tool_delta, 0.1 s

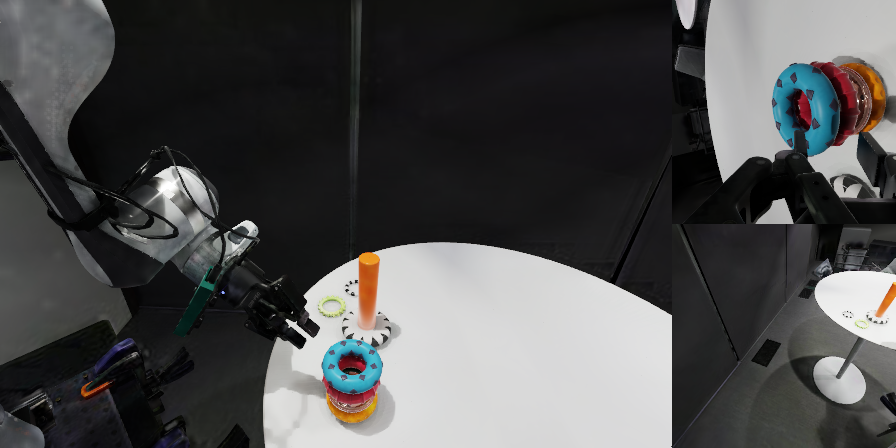R -55 416 389, 77 57 -29, -53 82 20, 42. Camera 542, -1 47 88, 100 1 0

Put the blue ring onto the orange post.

R501502531499501500501
